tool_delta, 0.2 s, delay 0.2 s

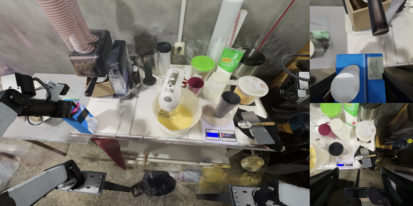R 439 314 259, 4 88 48, 100 0 -9, 98. L -390 454 308, 13 85 51, 99 -6 -15, 67. Camera 626, -4 81 59, 100 4 0

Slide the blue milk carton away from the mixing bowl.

R500500500 L526477495507514499489
